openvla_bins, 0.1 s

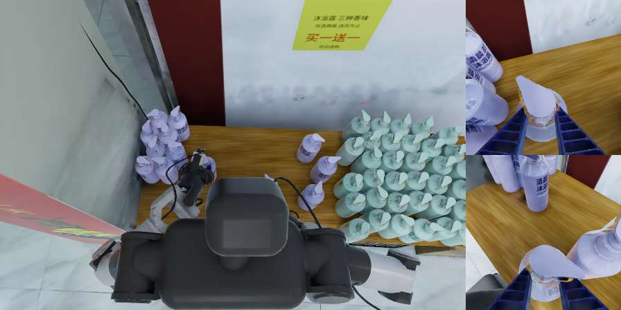R 94 200 1294, -54 -30 78, 71 -66 24, 32. L -111 32 1351, 23 -48 84, 95 29 -9, 34. Camera 1474, 0 -34 -94

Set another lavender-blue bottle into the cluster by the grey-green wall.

119 122 129 128 128 129 0 120 134 125 129 126 120 0
